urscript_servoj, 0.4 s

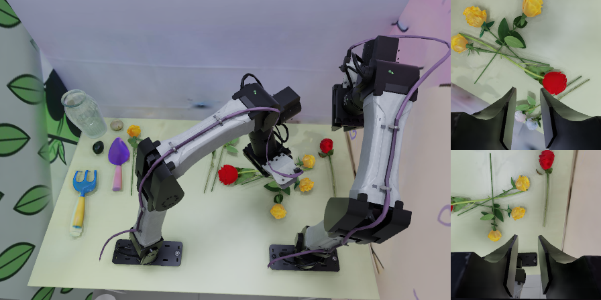R joints -11 86 108 -86 -3 -9, 274 -284 293, 44 -4 -90, -4 -100 3, 26. L joints -54 111 117 -89 20 93, 205 -98 202, -21 -30 -93, -54 83 -14, 30. Camera -157 0 870, 52 1 -86, 3 -100 0
servoj([-0.1998, 1.4933, 1.8891, -1.5090, -0.0444, -0.1623]) # right
rq_move(179) # right
servoj([-0.9413, 1.9405, 2.0429, -1.5473, 0.3509, 1.6213]) # left
rq_move(166) # left

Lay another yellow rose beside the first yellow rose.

servoj([-0.2084, 1.4825, 1.9106, -1.5245, -0.1002, -0.1793]) # right
rq_move(180) # right
servoj([-1.0234, 2.1047, 1.8782, -1.3126, 0.3938, 2.0095]) # left
rq_move(165) # left
